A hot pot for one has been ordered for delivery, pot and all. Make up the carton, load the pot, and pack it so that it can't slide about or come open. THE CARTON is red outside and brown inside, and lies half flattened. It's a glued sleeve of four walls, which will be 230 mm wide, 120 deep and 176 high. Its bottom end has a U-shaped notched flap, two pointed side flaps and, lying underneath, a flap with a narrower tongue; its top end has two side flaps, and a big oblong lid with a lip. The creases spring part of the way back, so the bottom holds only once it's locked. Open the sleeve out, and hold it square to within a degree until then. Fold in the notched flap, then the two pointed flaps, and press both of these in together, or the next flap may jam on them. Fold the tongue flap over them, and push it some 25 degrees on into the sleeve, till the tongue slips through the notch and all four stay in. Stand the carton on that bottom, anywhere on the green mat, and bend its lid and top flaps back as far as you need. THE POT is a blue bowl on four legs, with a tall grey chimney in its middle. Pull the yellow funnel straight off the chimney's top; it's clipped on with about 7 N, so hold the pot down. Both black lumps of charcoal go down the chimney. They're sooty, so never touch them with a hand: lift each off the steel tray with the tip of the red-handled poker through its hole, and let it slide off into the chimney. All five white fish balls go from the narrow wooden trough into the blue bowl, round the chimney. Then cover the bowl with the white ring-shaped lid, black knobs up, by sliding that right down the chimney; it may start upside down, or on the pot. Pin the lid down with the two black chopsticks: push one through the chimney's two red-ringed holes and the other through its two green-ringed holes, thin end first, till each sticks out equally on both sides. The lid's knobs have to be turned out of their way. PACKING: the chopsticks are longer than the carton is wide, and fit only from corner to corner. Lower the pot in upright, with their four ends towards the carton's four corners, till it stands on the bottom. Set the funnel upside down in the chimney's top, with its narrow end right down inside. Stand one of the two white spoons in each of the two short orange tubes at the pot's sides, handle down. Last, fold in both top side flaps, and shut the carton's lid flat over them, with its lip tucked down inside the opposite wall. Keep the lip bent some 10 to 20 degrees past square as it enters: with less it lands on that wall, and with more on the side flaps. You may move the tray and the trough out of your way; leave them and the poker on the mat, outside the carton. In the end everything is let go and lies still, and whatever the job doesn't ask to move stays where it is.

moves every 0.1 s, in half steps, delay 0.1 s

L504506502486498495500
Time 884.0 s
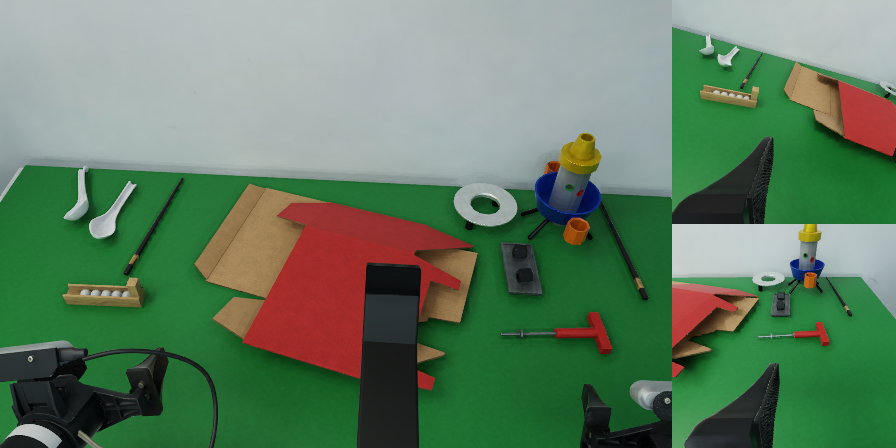C545 R585655332505540591600497496100 L438650348516537592597478492100

L508512501471496488500
L514512503463496483494
L518506505460496479494
L523506506460494477493
L525506508460494477500
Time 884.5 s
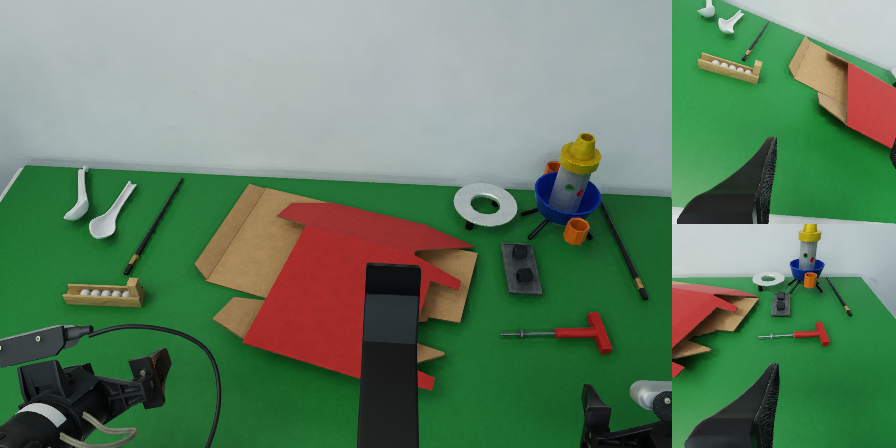C545 R585655332505540591600497496100 L439654349517556581595469502093

L527508510460494475495
L529506512460494475500
L529506516462492473495
L530504520462492473500
L532504524464494473494
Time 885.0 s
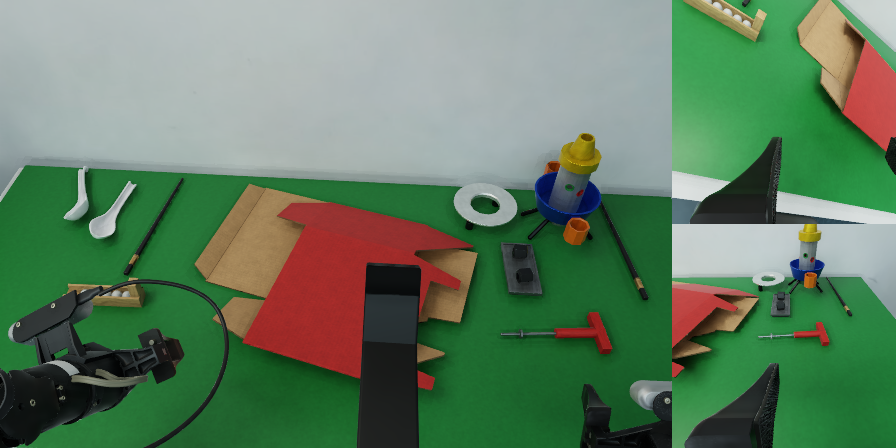C545 R585655332505540591600497496100 L444657350523574563588457518085

L532502526466494472500
L532504528468492472495
L532504530468492472500
L531506534466490470495
L531508536466490470500
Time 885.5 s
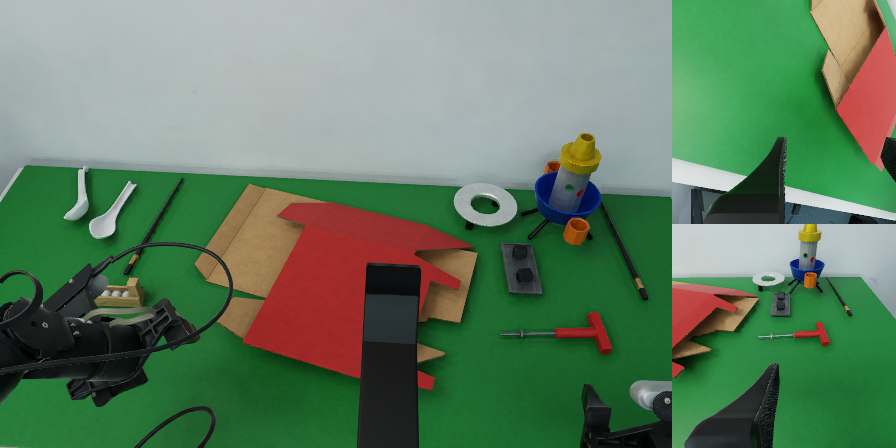C545 R585655332505540591600497496100 L450659355534582545578448536077

L531510540468490470495
L531512542470490468500
L529514544470488468495
L527514546470488468500
L526514548472488468495
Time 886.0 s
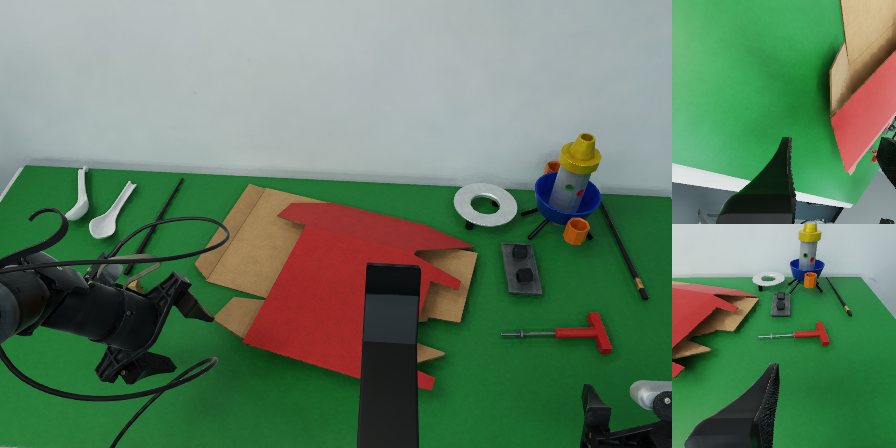C545 R585655332505540591600497496100 L454664363546584529563446556070

L524518550471486466500
L522520551476486468494
L519518547480486471500
L517514541484490475500
L512510533486492479500
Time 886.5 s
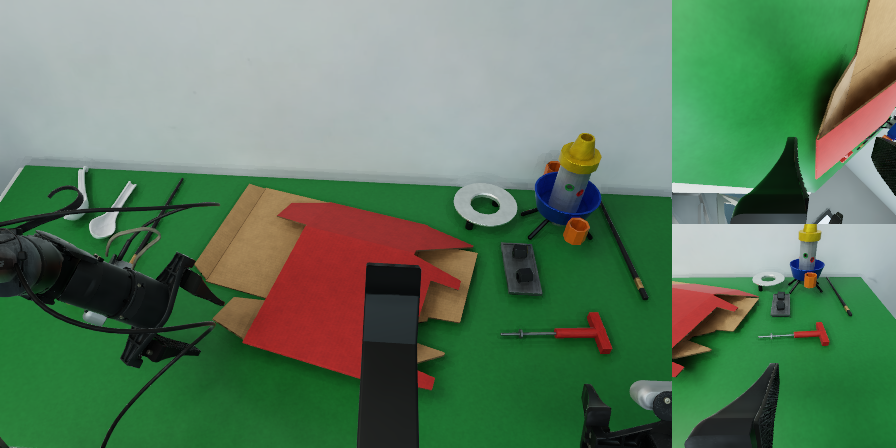C545 R585655332505540591600497496100 L458670372559578520546447571063

L510506527491494483500
L510504521493494484500
L509502519495496486500
L509502519495496486500
L509502519495496488500
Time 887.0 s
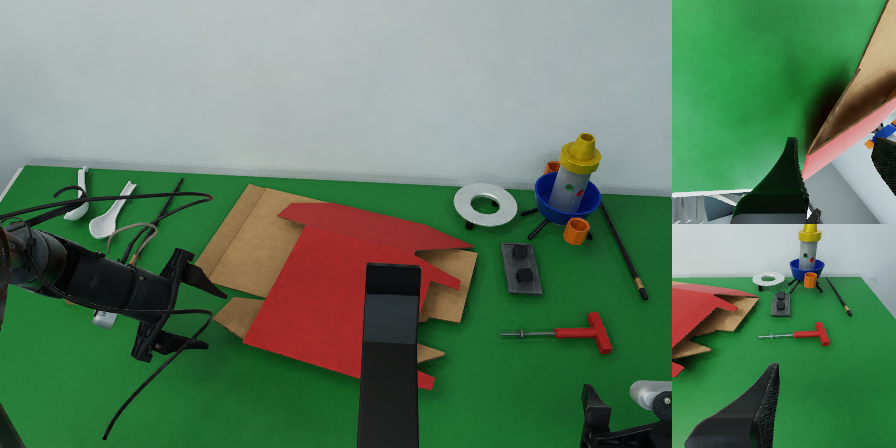C545 R585655332505540591600497496100 L458672375564575518538449577063

L509502519495496488500
L507498516497498490500
L507496510499498492500
L506492506
L508492505
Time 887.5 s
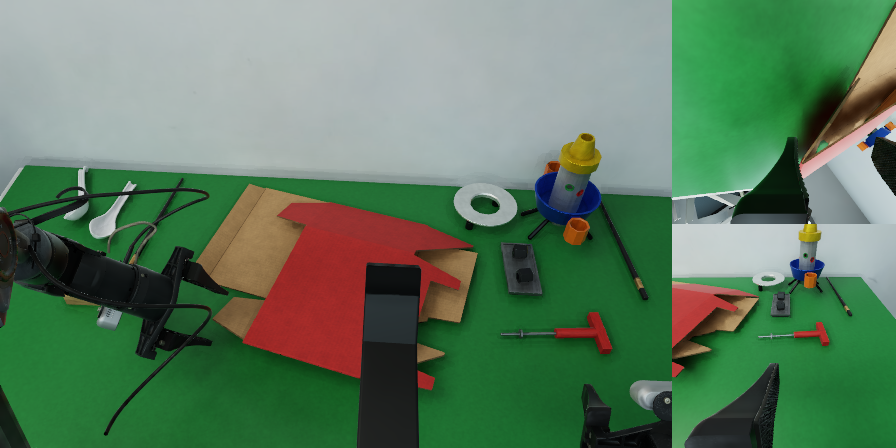C545 R585655332505540591600497496100 L459673377566573518534449579063

L506494504
L506494504
L506494504
L506494504
L506494504
L506494502
L504496502
hold
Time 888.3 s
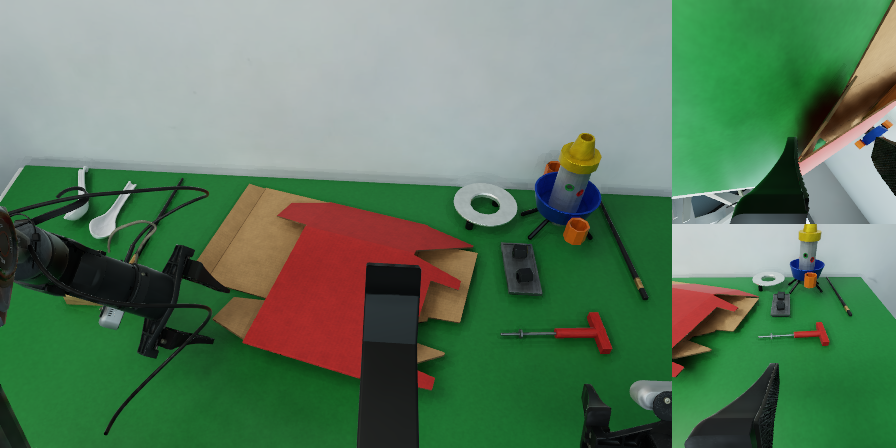C545 R585655332505540591600497496100 L459673377567572518534449579063

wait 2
R488480505494492498500 L514508505
R477462510488484495500 L529520510
R465446519483476493500 L537528513
R460440525483474493500 L539532515
R456444529483472493500 L539534517
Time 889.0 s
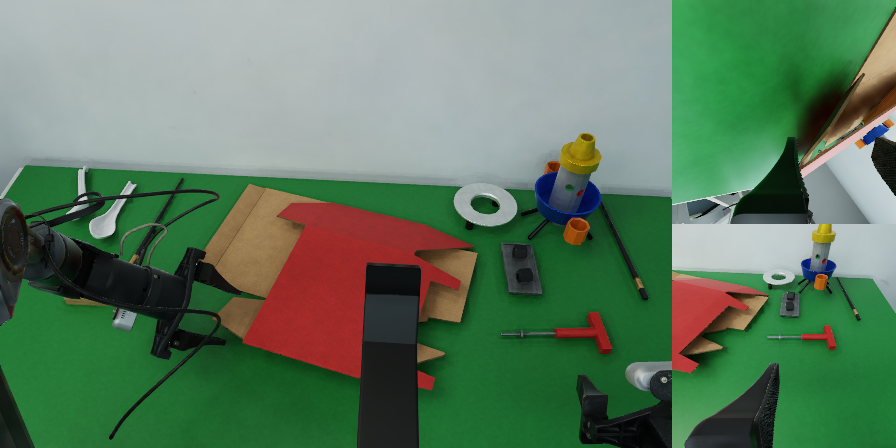C545 R581647335497546589600495506100 L465676379568571517533449579063

R456446533483472493500 L539534517502500502500
R453450538483470493500 L529516518502500502482
R453452542483470493500 L517496519502500502482
R449454548485470493500 L509484519502500502476
R447456550485468493500 L507480520500500502484
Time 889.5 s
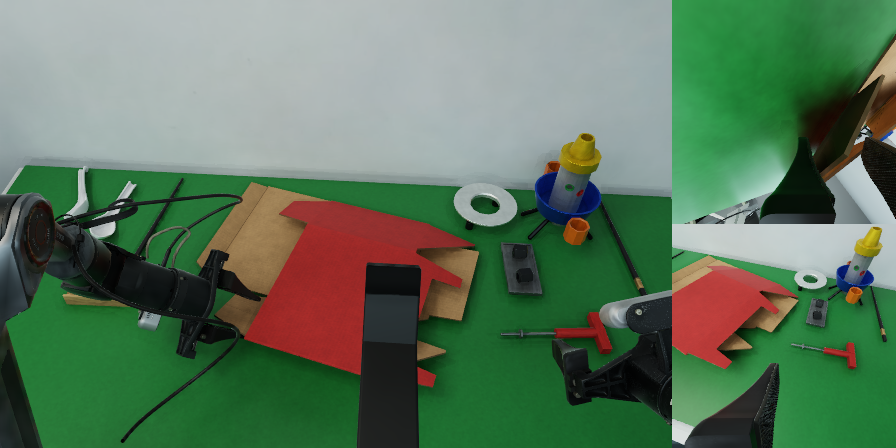C545 R573636343483556581596493526100 L470679382569570519533447579038

R442460552488468495500 L507478516500500502477
R440462554490466495500 L507474514498502502484
R438468557490466495500 L509472513500502502477
R436472559490466495500 L509472513498500502482
R453484540492476497500 L506482504498500502491
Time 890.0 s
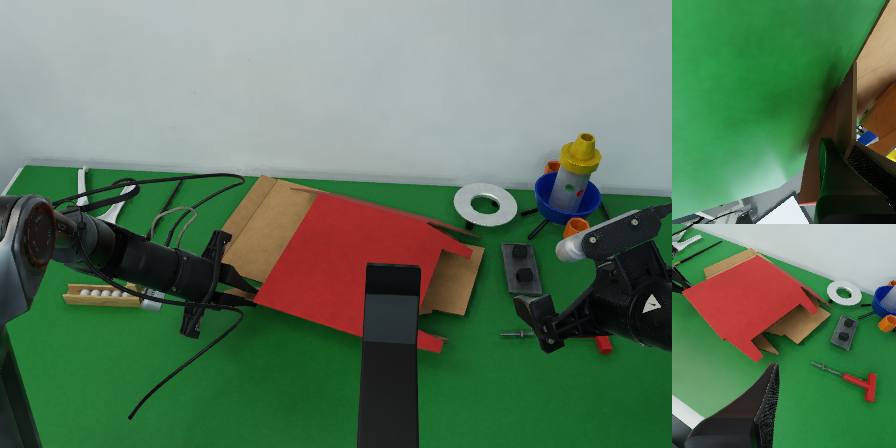C545 R562628355468563571588492547100 L471672389569569522532444577003

R451488542492476499500 L503508486490500505500
R445490546492474499500 L501512484492502505500
R453492540494478498500 L501512484492502505500
R449494540494478498500 L493504480481502509497
R441500546494474498500 L484496479467500512497
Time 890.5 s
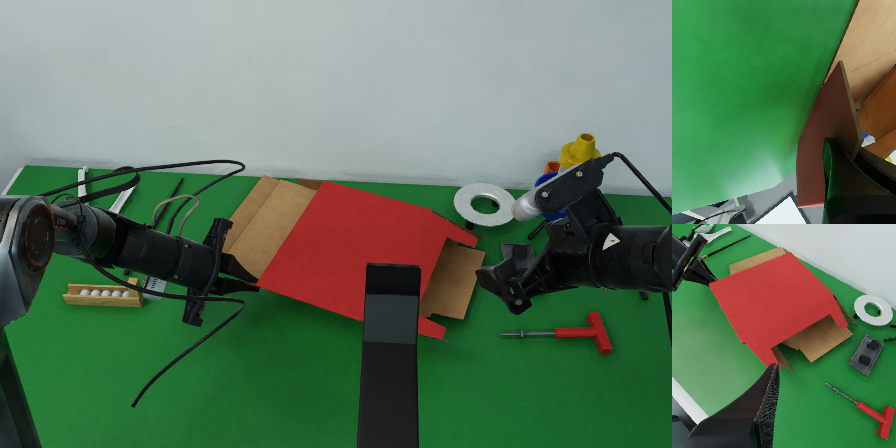C545 R554626364460567562580494559100 L471671389568570520532446578003

R449498540496478498500 L484496479469500512497
R445502540496476498500 L480496479465496513497
R437504543494474500500 L479494481461492513497
R445506538494476500500 L481496483465492513497
R441510538496476500500 L481500485465486511497
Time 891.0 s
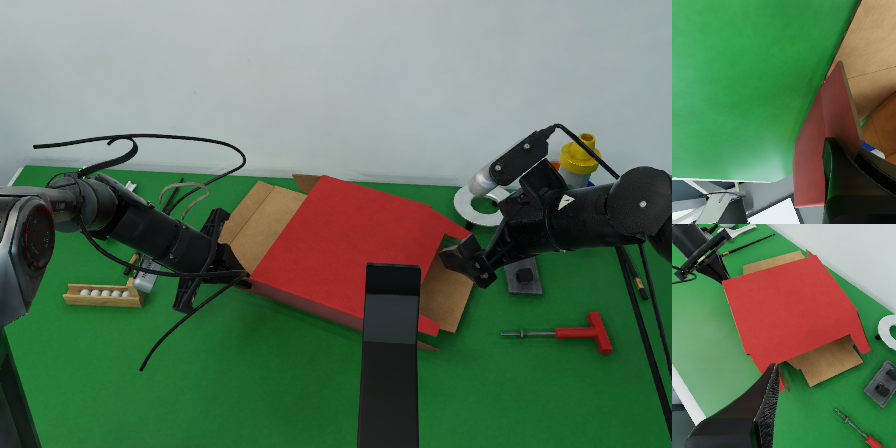C545 R543627374451570552570496571100 L468668388563577506534466588003

R435514541496474500500 L481504487467482508498
R440512536496476500500 L483504489470482506498
R436516535496476502500 L481504487470482506498
R430520535496474502500 L479504487468478506498
R436518531498476502500 L481506487470480506498
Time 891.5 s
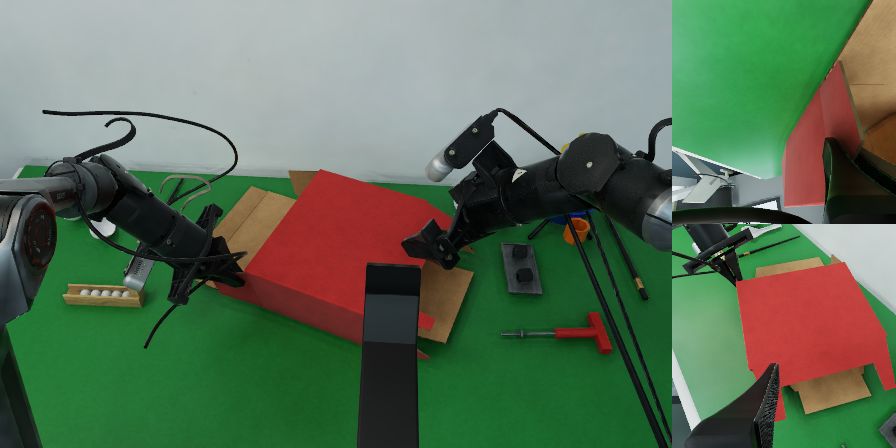C545 R533630382444571544560497580100 L466667387561580500526481595003

R434524531498476502500 L481506489468478506498
R430528531498474502500 L479504489466476506498
R436526527498476504500 L481504487468478504498
R439528522498478504500 L487506487476486504498
R445526518498480504500 L491508487484492503498
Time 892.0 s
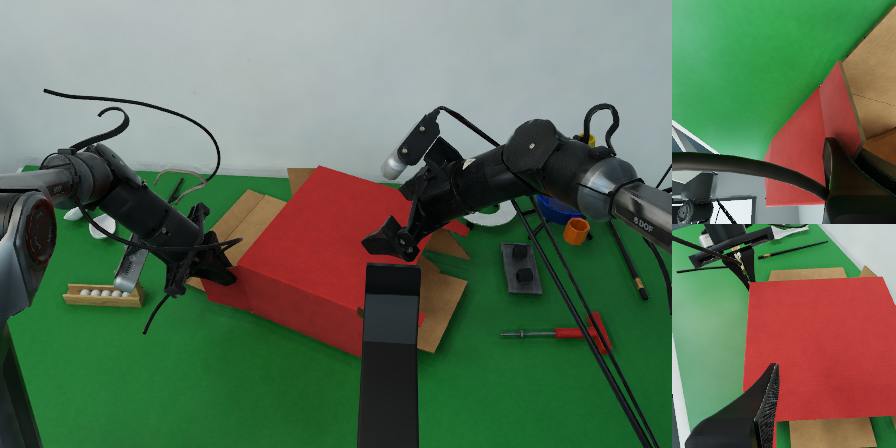C545 R520636390437570533546499589100 L464666387559580495512498599003

R449524514498482504500 L493508488488496503498
R457520511498484502500 L495508488490498503498
R464514507498486502500 L495508488492498505498
R476514504498490502500 L495508488492498505498
R486516499500494502500 L495508488492498505498
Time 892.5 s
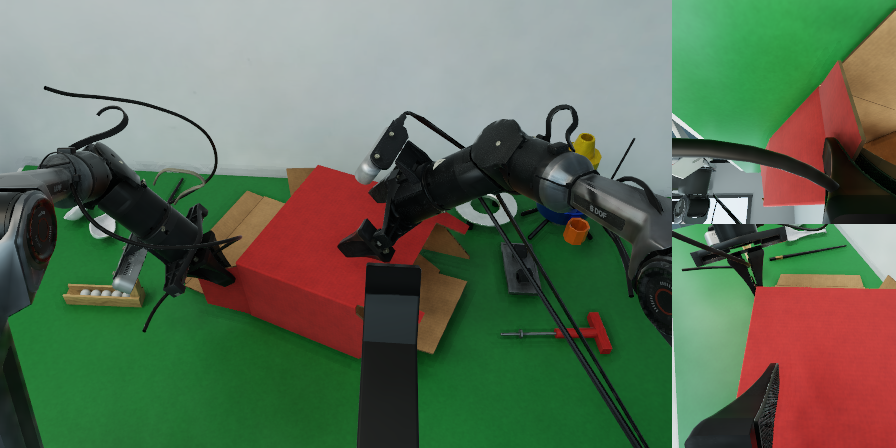C545 R513641394434570527539500592100 L463666387559580494511499599003

R490518497 L493508490492498503498
R492520497 L493506490492498503498
R494524496 L495506490492498503498
R494526498 L495506488492498503498
R496520498 L495506488494498502498
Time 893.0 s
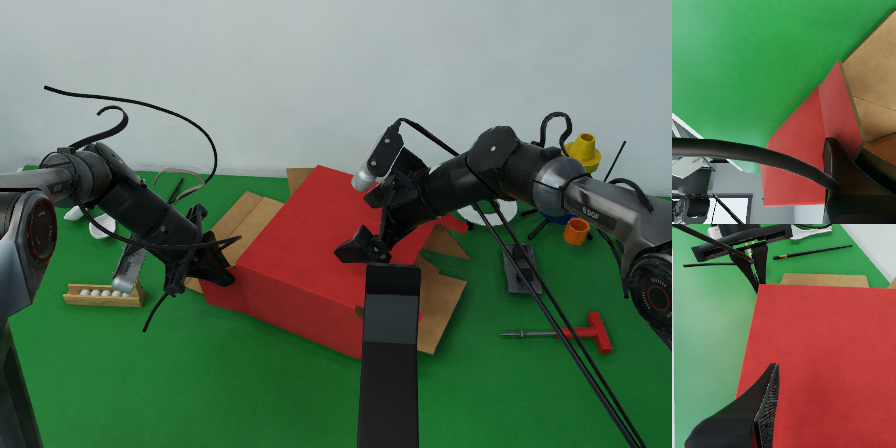C545 R512644393433569526537500593100 L463666387559580494511499599003

R496514498 L495506488494498502498
R496508498 L495506488494498502498
R496508498 L495508488492498503498
R496508498 L495508488492498503498
R496508498 L497506488494498502498
R496508498 L497506488494498502498
R496508498 L497506490494498502498
R496506498 L495508490494498502498
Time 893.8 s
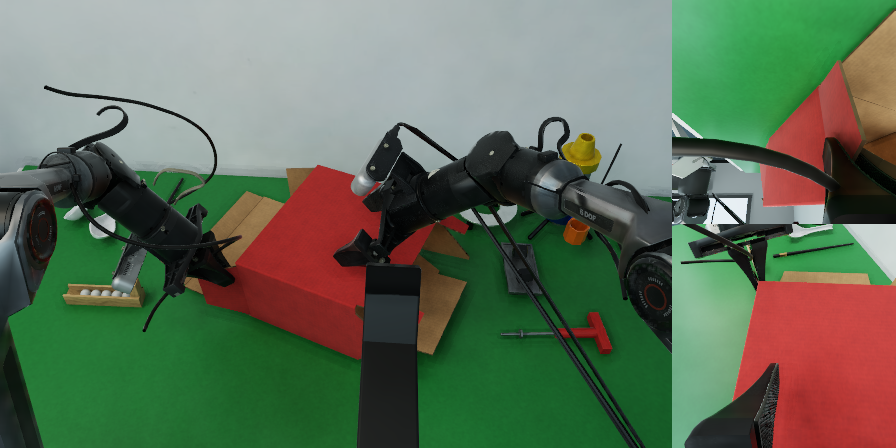C545 R512645393433569526537501593100 L463666387559580494511500599003

R498504498 L495506490494498502498
L495506490494498502498
L497506488494498502498
L497506488494498502498
L497506490494498502498
L497506490494498502498
L495506490494498502498
L495506490494498502498
L497506490494498502498
L497506490494498502498
L497506490494498502498
L495506490494498502498
L495506490494498502498
L497506490494500502498
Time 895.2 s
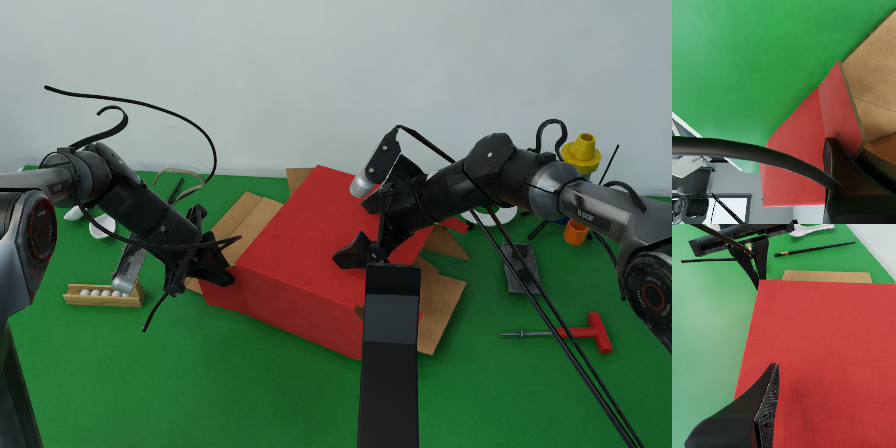C545 R512645393433569526537501593100 L463666387559580494511500599003

L497506490
L497506490
L497506490
R506500506500482500500 L505506480
R511498513500466500500 L514506469496498502498
R511496509500470500500 L514506471
R515492511500470500500 L518506471
R513492511500470500500 L520506472498498500498
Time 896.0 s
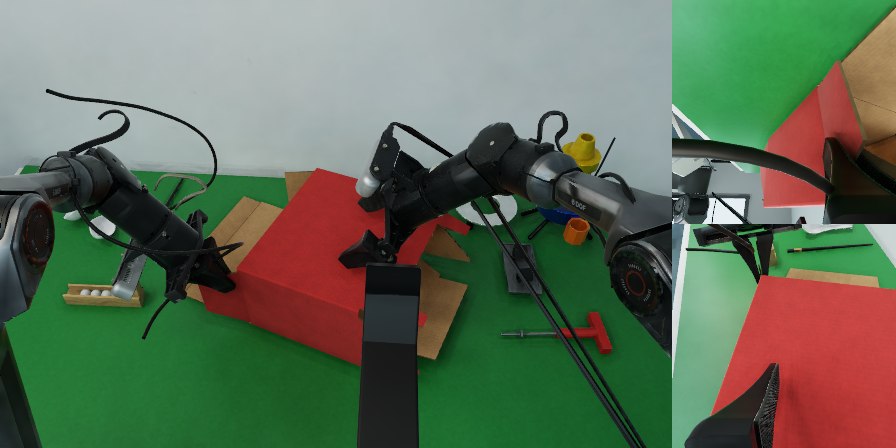C545 R512646396430570516523500597100 L464666384558581493509501600002

R515492511500468500500 L522506470
R514494505500478498500 L518506477
R512496501500488498500 L517506481
R510496499500494498500 L517506481
R508496501 L519506479
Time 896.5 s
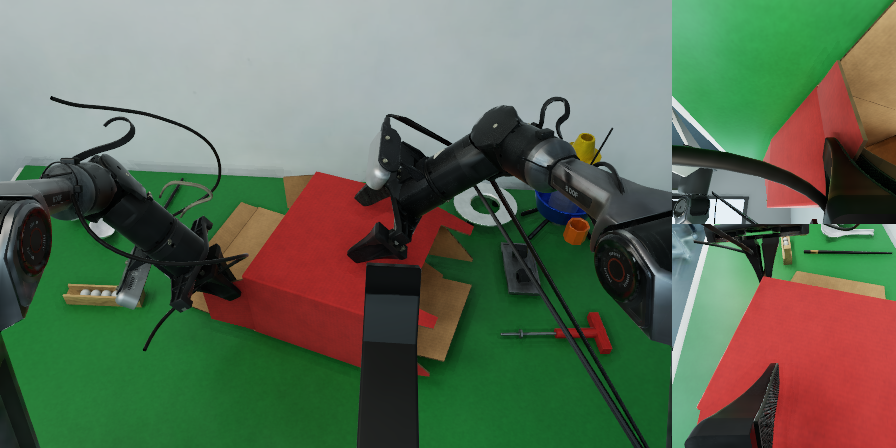C545 R513646398428569506510501599100 L466666380558581494509501600002

R510496501 L520506476
R510496501 L518506477
R510496501 L515506481
R510496501 L511506487
R508496501 L509506489
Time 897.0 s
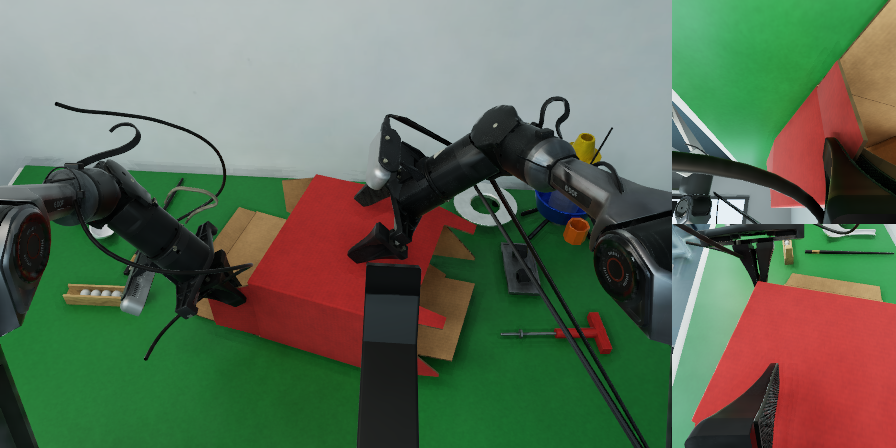C545 R513646398428569506510502600100 L468666378558581494509501600002

R508496501 L509506489
R504496502 L509506489
R502498502 L509506491
L507506491
L505506492
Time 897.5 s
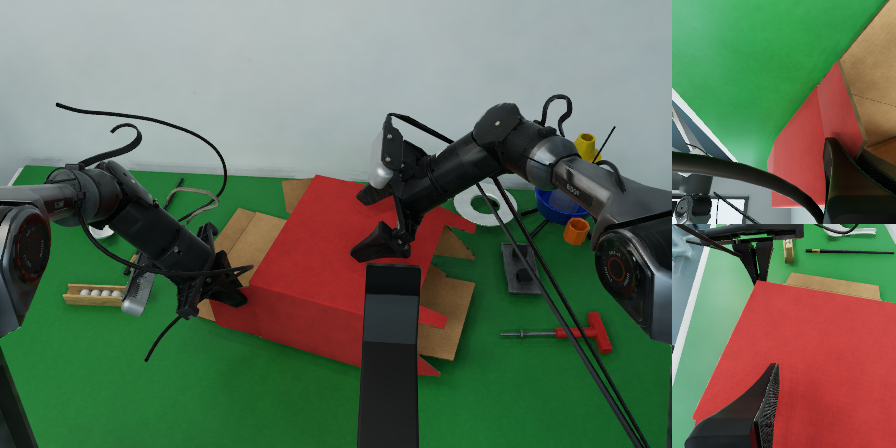C545 R514646398428569506509501600100 L469666378558581494509501600002

L506506494
L506506494
L506506494
L506506494
L504506494
L504506494
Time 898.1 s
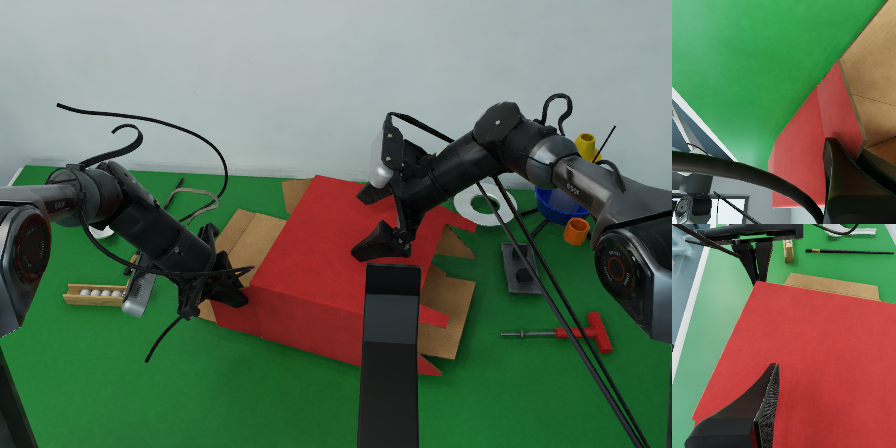C545 R514645398428569506509501600100 L469666378558581494508501600002

L502506494
L502504496
R507506487500510500500 L502504498498504500498
R514510475500522500500 L504506498498508500498
R518514467500530500500 L504504502498514502498
R516506469504534502500 L502502504498518502498
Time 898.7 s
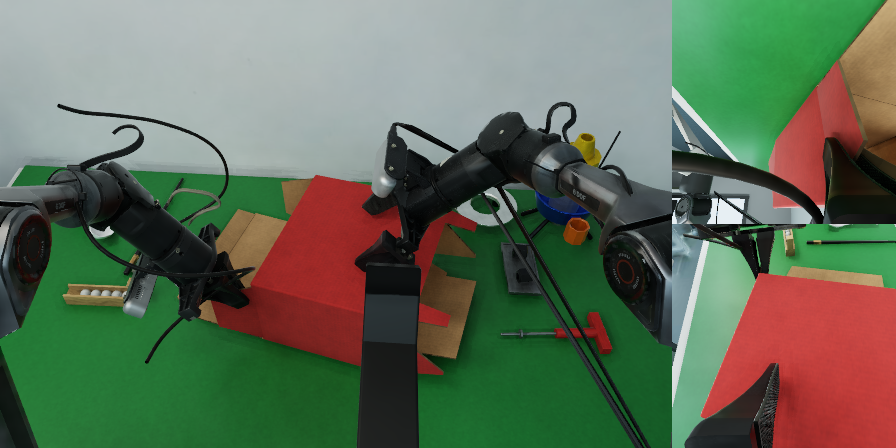C545 R517649394430571509516503599100 L470666377559581493510502600002

R514504469504534504500 L500502506498520502498
R510504467504534504500 L499500508500520502498
R508506467502532504500 L496500506502516502498
R508508469502530504500 L496500504502510500498
R505510480502520502500 L496500504502506500498
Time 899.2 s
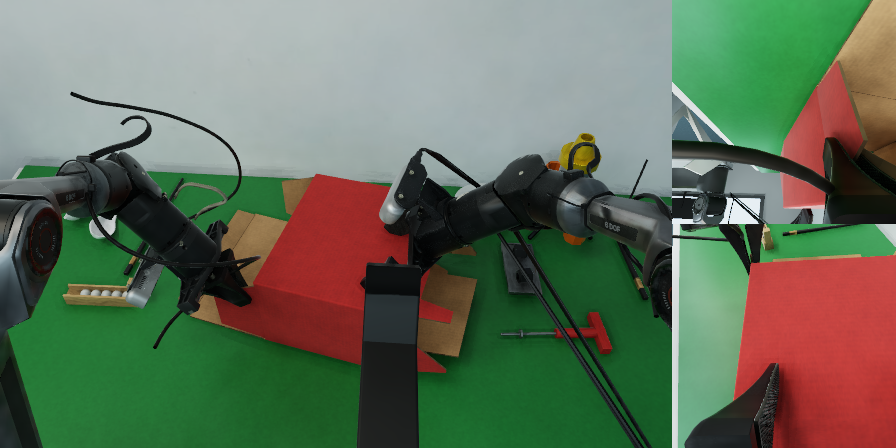C545 R520651386434570525537501593100 L470666378557581487518503598002

R503514488500510500500 L496500504
R501520490498504498500 L496500504
R503528488496502496500 L496500506
R503526488 L496502504502504500520
R501526488 L496502504502502500520
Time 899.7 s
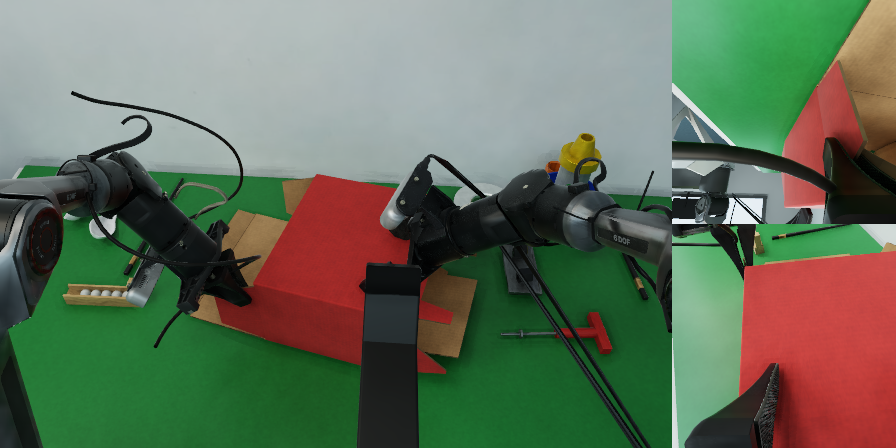C545 R521652385434570528541501591100 L470666378557581486520504598007

R501522488 L502512506502502494514
R500512494 L509516507501502486500
R500510494 L521514507503504482500
R498510494 L530508506503504482500
R500510494 L537502507505506484500
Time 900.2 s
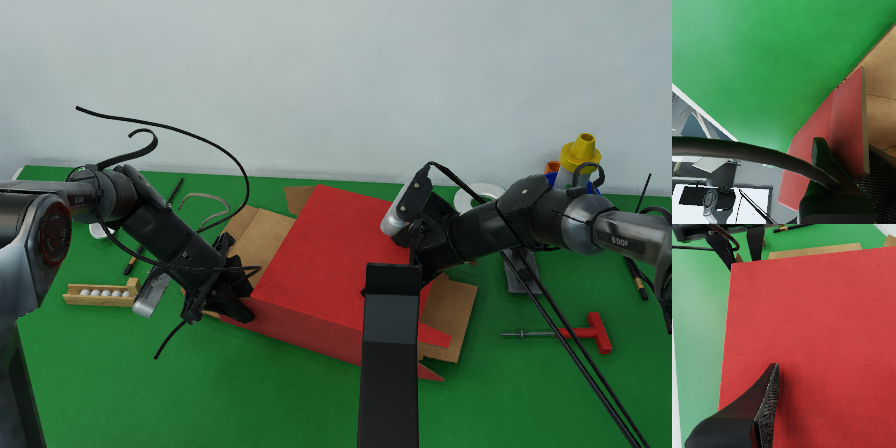C545 R521653385435571527541503591100 L472670376562576481523506597021

R500508496 L540500505505506484500
R498508496 L530498506505506488478
R498508496 L519494509506502494478
R498508494 L508496505502500498489
R497512488
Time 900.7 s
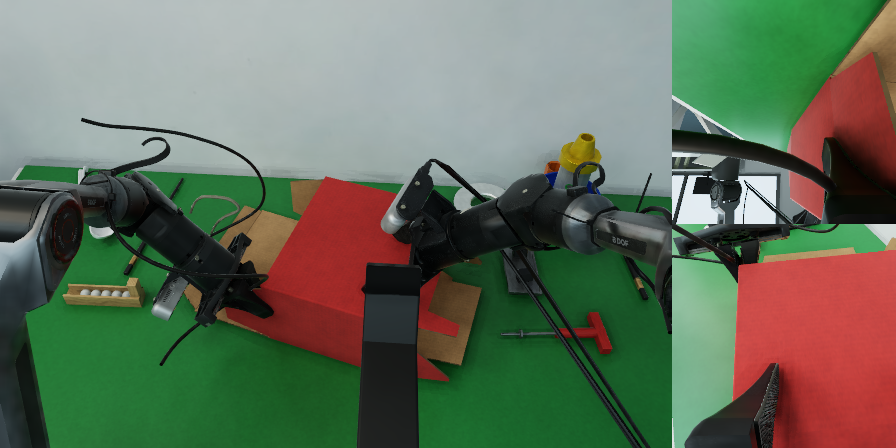C545 R521653386435570530542501591100 L477670377566572481527501596004

R495486490498498500500
R494462494500498502500
R514460505500490502500 L498500502498492500497
R536462519504480502500 L498500502498486500497
R554478530504470502500 L496500500500484500497
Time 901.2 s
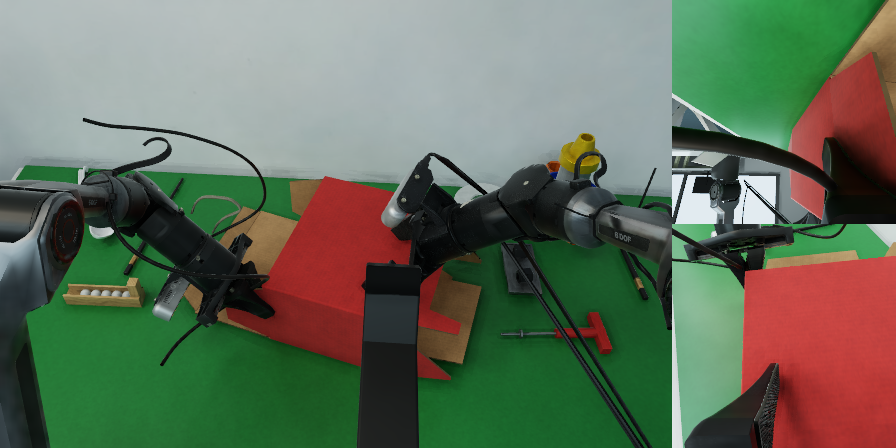C545 R523648387433570526538502593100 L478670376567572481526502597004

R560496530502468500500 L494500502500482500497
R556510524500468498500 L492500505502484500497
R533508512500478498500 L492500507502488500497
R525506508502482500500 L490500507502488502497
R523506508502484500500 L490500507502490502497
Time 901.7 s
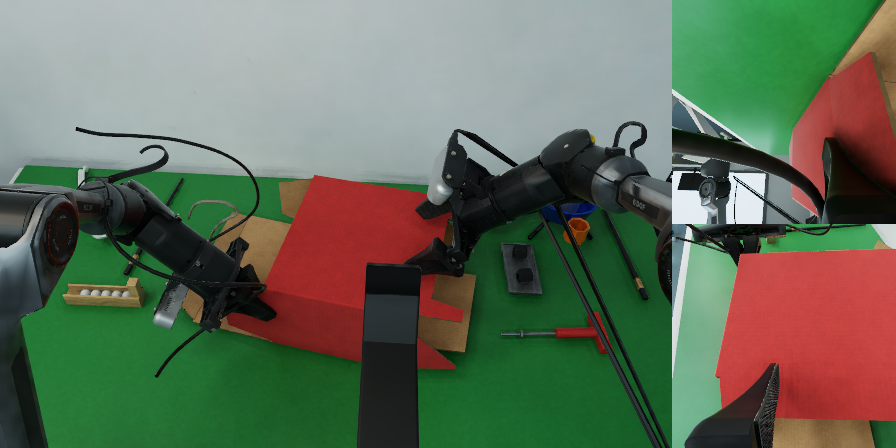C545 R533648393430570515522501598100 L478670375568571484520503598004

R525506510502484500500 L490500507502490502497
R523506510500486500500 L490500507502490502497
R519504507500488500500 L490500507502490502497
R516502505500490500500 L490500507502490502497
R514502505500490500500 L491500509502490502497
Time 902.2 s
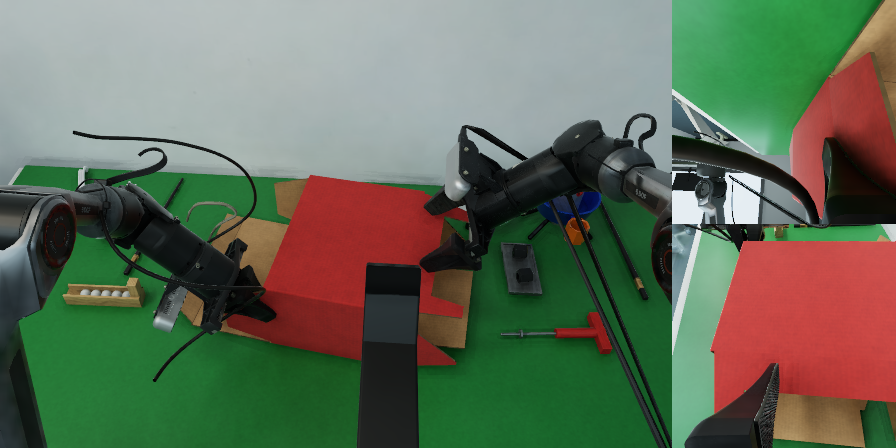C545 R537649396429569509513501599100 L478670375569571486517502598004

R514504505500490500500 L491500509502490502497
R510504503500492500500 L491500509502492502497
R506502500 L490500507502488502497
L488500507502482502497
L488500507502484502497
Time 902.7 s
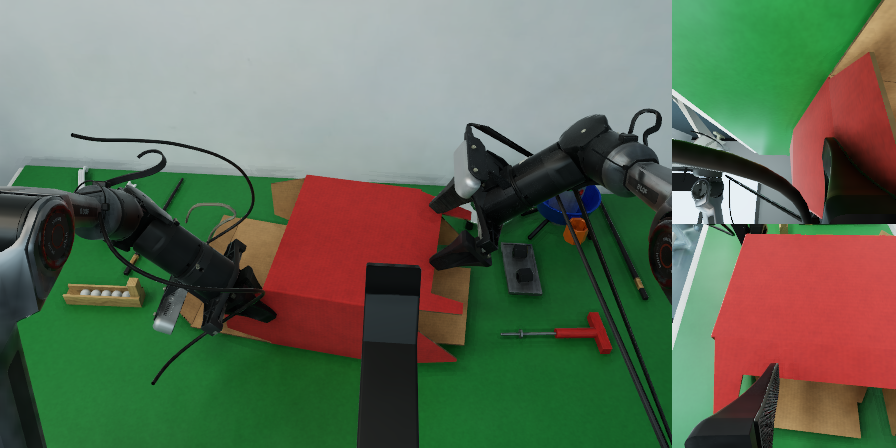C545 R539650397428569506510501600100 L478670375569571489514503599004

L489500509502488502497
L489500509502492502497
L489500509502492502497
L489500509502492502497
L489500509502494502497
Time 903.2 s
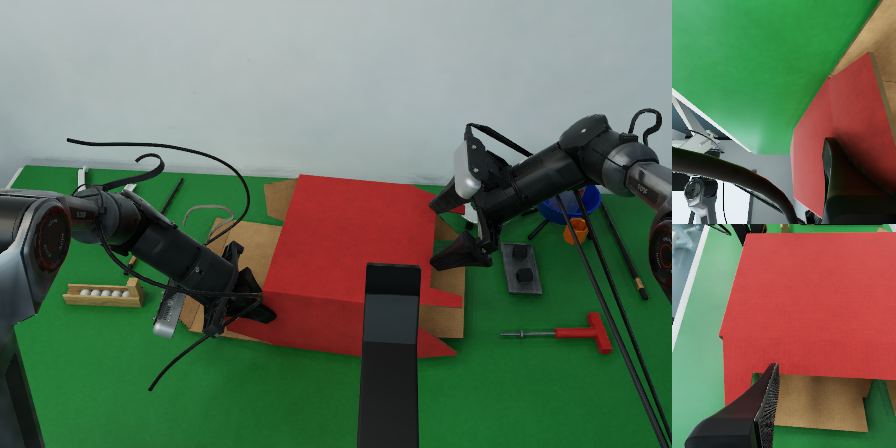C545 R539649397428569506509501600100 L478670375569571490511503599003

L489500509502494502497
L489500509502494502497
L489500509502494502497
L489500509502494502497
L489500509502494502497
L491500509502494502497
L493500509
L495500508
L497500508
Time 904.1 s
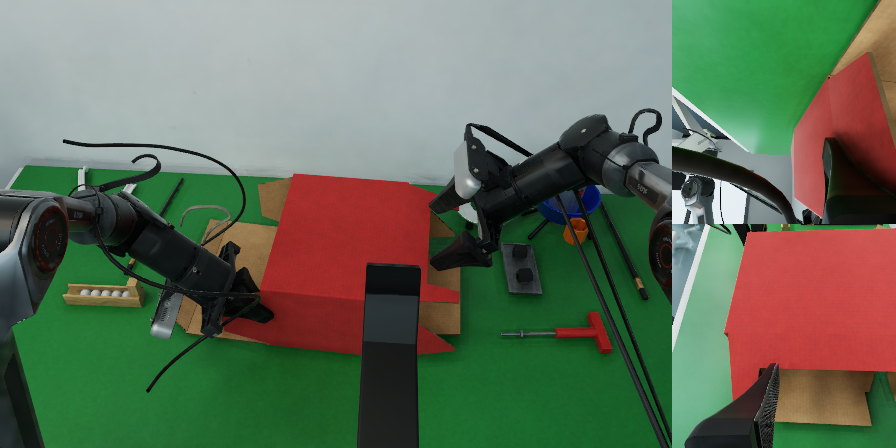C545 R539649397428569506509501600100 L477670375569571491509503600003

L497500508
L497500508
L497500508
L496500506
L496500506
L498500504
L498500504
L498500504
L498498504
L498498504
R474498496500504498500 L500500502502512500497
R447496490500510498500 L502500500502526500497
R427494485500514498500 L500500502504524500497
R416488482502516500500 L502500500502518500498
R415484484502516500500 L502500498502512500498
R415482486502518502500 L502500498502510498498
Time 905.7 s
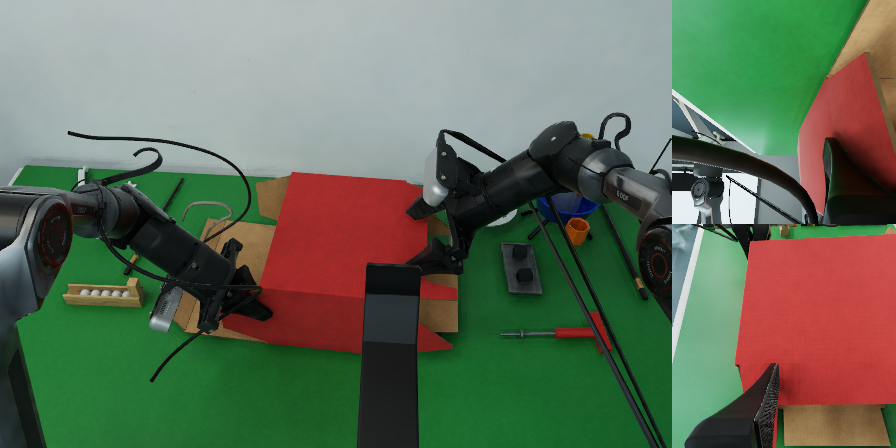C545 R529650394430571509513501599100 L477670376569572487516503599003

R443496490500514502500 L502500498502508498498
R471512494500510502500 L502500498502508498498
R492520497498506500500 L502500498502508500498
R500520500 L502500498502508500498
R500520498500502498500 L504500498502508498498
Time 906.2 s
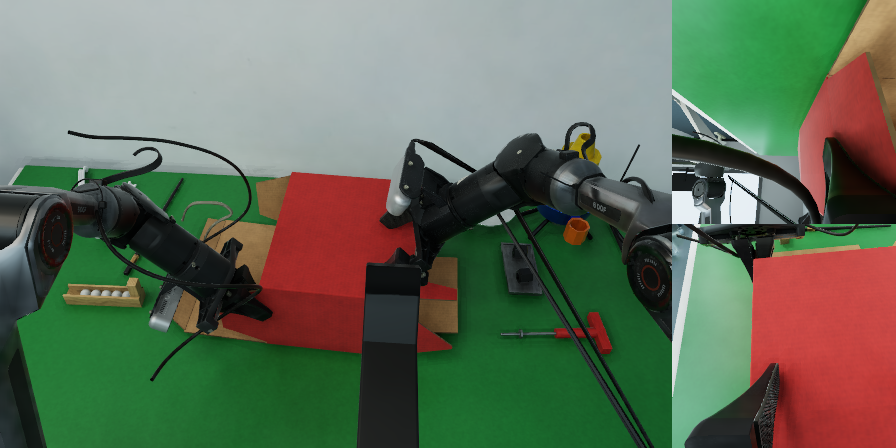C545 R521652392431572511518502598100 L477670376569572487516503599003

R500526498498502496500 L502500498502508498498
R500520498 L504500498502508500514
R500518500 L504500498502508500507
R500516500 L504500498502508498512
R500514500 L504498500504508498507
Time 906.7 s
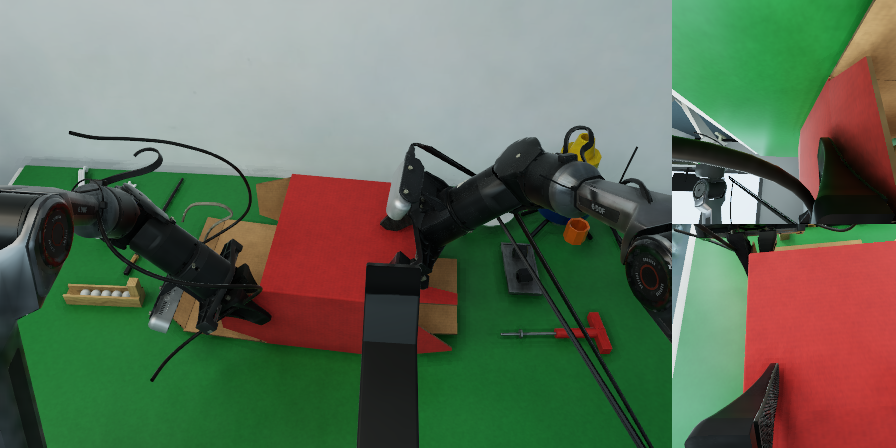C545 R521653392432572511518502598100 L477671375568572486516504599012

R500514500 L512496499504508498505
R500514500 L520494497504508498500
R500514500 L524492498504508498500
R500514500 L528492496504508498500
R500512498 L526490496504506498482
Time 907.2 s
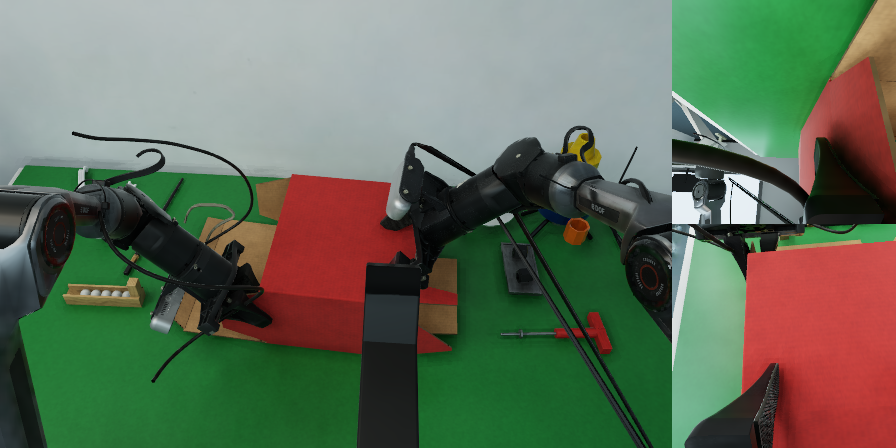C545 R521653392432572512518501598100 L478671375568572486517504598017

R500512498 L520490501504506496482
R500512498 L516490501504506496495
R500512494 L516490499502504496500
R498490496498500500500 L516490499
R494466498500500504500 L516490499
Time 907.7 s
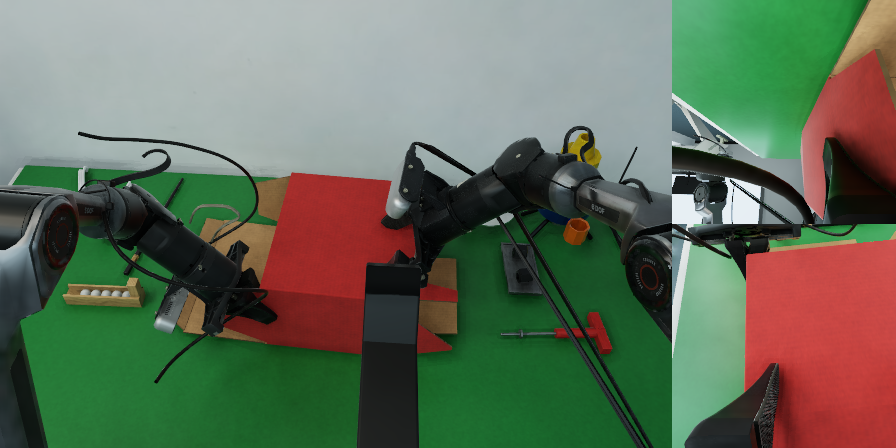C545 R521653392432572513519501598100 L478672375567573486518503598002

R506456500 L510490501502500496498
R520448503504498506500 L502492504502496498498
R546458503506494506500 L496494504502494498498
R565468505506494506500 L494494504502494498498
R566478503506492504500 L494492504502494498498
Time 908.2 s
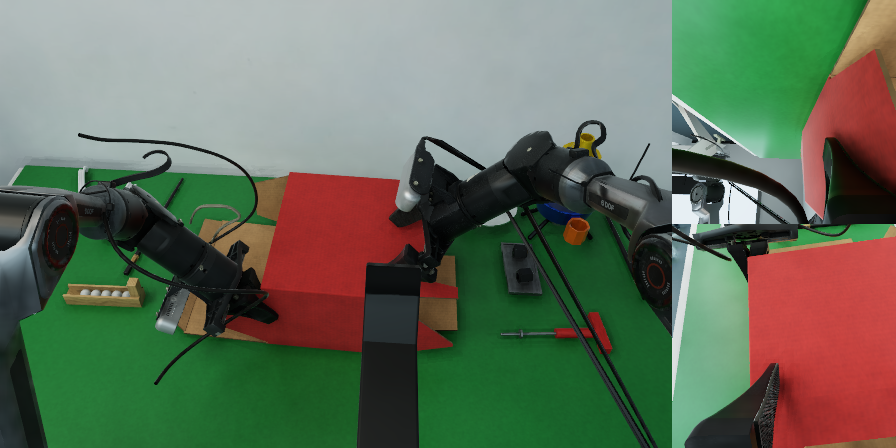C545 R527651393431572512520503598100 L479672375568573488515503599002

R542478499506492504500 L494492502
R532482496504492504500 L496494502
R528484494504494504500 L500494502
R530484494502494504500 L500492502
R528486496502494504500 L500494502
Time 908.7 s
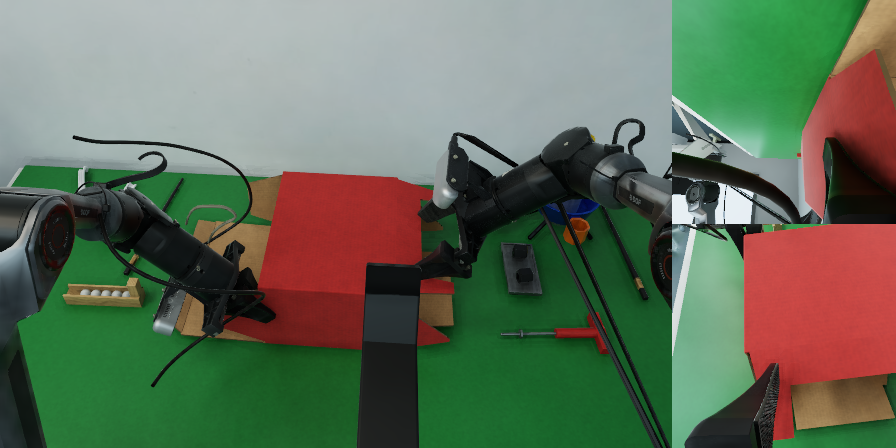C545 R536651394431571511517501598100 L478672376568573489513503599002

R522486494502494504500 L500492502
R518486497502494504500 L500494502
R516488497502496504500 L500494502
R516488497 L500492502
R516490497 L500492502
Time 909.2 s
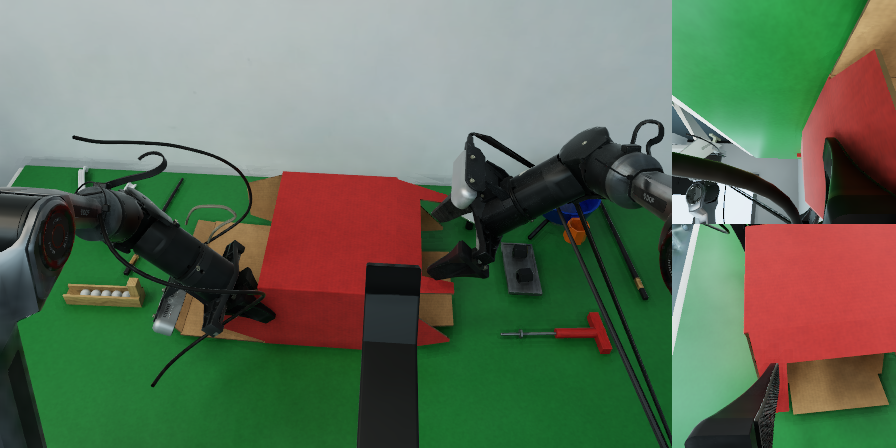C545 R540651394430571511516501599100 L478672376568573489513503599002

R512490495 L502492502
R506490496 L502494500
R500488496 L500494502
R498488494 L500494502
R498488496 L502492500
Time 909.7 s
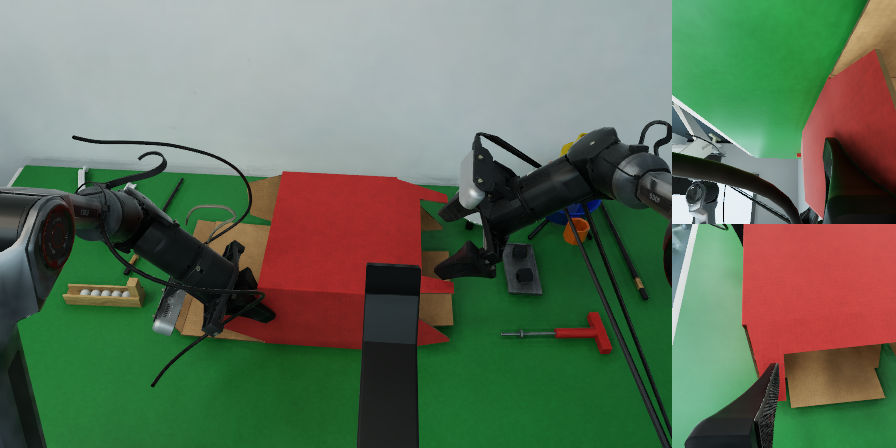C545 R542651394430571511516501599100 L478672376568573489513503599002

R498488496 L502492500
R498488496 L500494502
R498488496 L502494502
R498488496 L502492500
R498488496 L500492502
R498488496 L502494502
R500490498 L502494500
R500490500 L500492502
R500492502 L502492500
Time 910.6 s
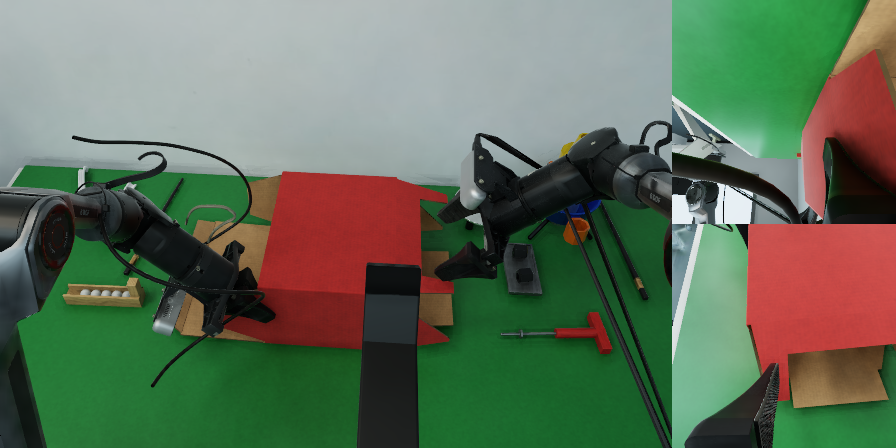C545 R542651393429570509515502599100 L478672376568573489513503599002

R500492502 L502494500
R500492502 L502494500
R498492502 L502492500
R498492502 L502492502
R498492500 L500494500
R500492502 L502494500
R500492500 L502492502
R498492500 L502492500
R498492502 L502494500
R498492502 L502492502
R498492502 L502492500
R498492502 L502492500
R498514500502496500500 L502496500
R498536500504492502500 L502498500
R492556501502492502500
R486572501
R480576503
R474576506
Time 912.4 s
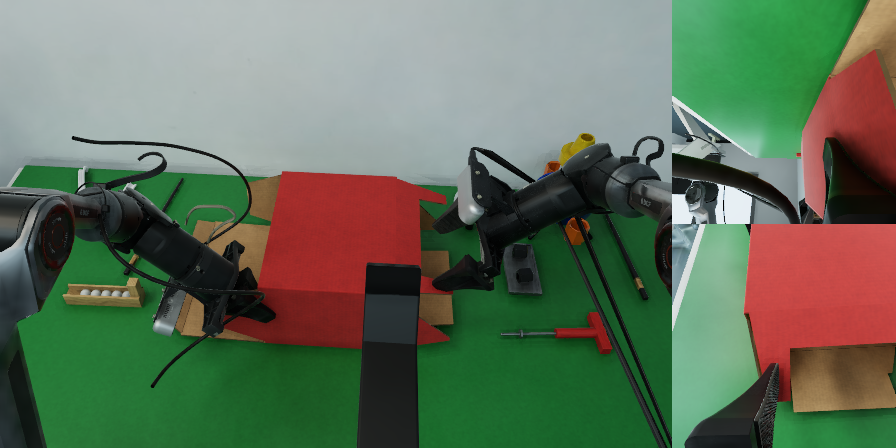C545 R540658394427568507511501599100 L478672376568572489513502599002

R460570505
R450566506
R440552504
R434540505
R428528505
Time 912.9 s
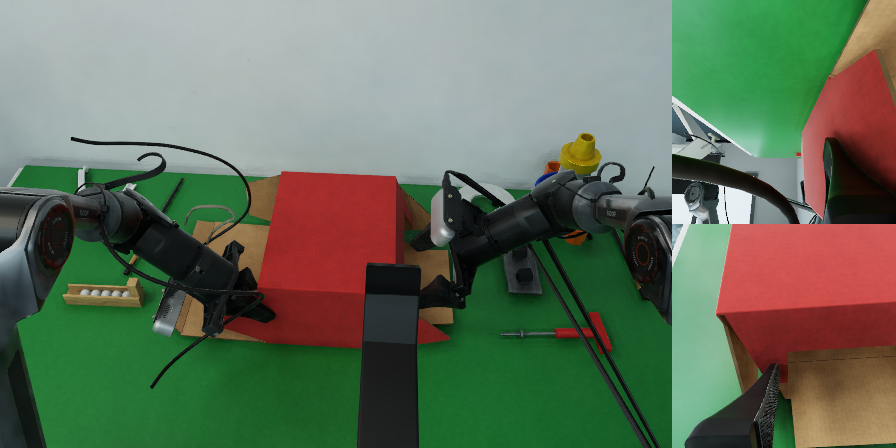C545 R532667395428569508511500599100 L478672376568572490513502599002

R424514505
R473502508
R525496510498504498500
R543496509
R563494511498502496500
